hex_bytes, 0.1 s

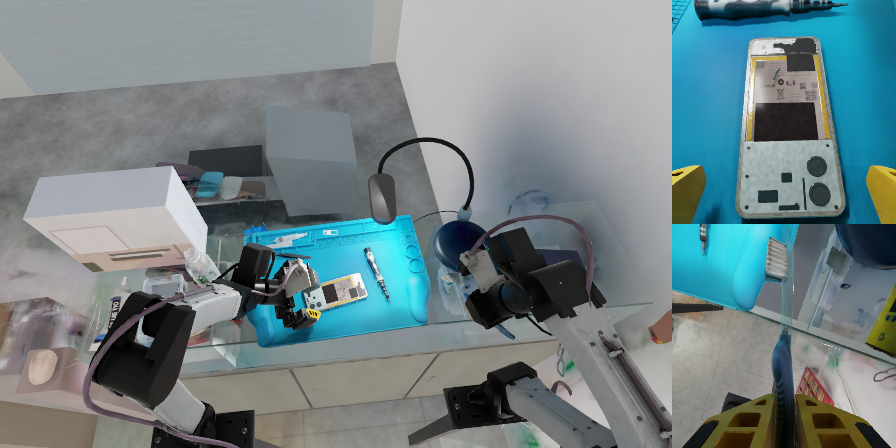R 263 738 272, -12 96 24, 90 1 43, 10. L -82 876 356, 74 64 20, 26 0 -97, 94. Camera 909, -2 84 54, 100 2 0

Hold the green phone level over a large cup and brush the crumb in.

800800800800800800FFF7E880381E7F67FA7FB001
